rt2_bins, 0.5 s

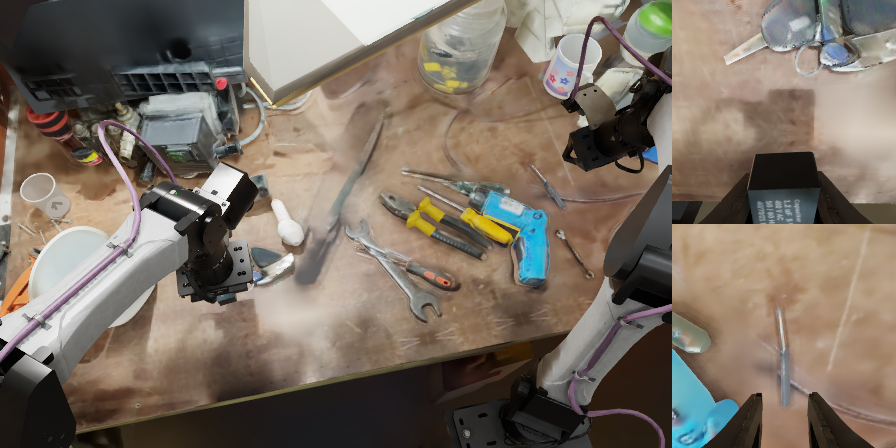R 390 -524 125, 37 8 -93, 21 -98 0, 23. L 272 96 111, -1 0 -100, 2 -100 0, 28. Camera -18 -19 857, 44 -9 -90, -20 -98 0

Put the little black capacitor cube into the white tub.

0 128 128 128 128 128 128 187 131 151 158 132 120 128 255
